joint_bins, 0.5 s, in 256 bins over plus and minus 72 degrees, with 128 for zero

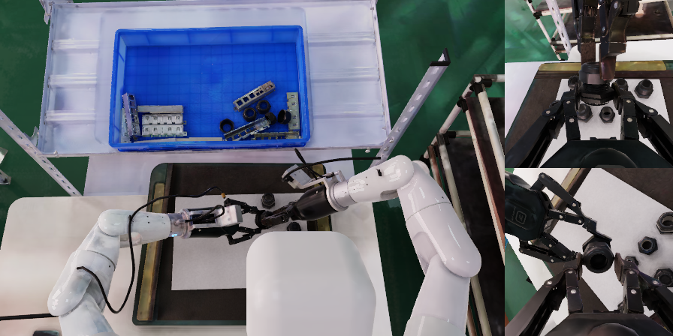R joints 97 -64 -77 42 -64 -73 59, 460 -21 246, 2 64 -77, 63 -60 -49, 40. L joints -74 55 66 -44 46 61 19, 460 0 221, 22 -84 -49, -97 -17 -15, 41. Camera 69 30 1441, 41 0 -91, 0 -100 0

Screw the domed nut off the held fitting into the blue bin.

128 131 131 131 126 126 109 0 128 128 128 129 128 129 128 0
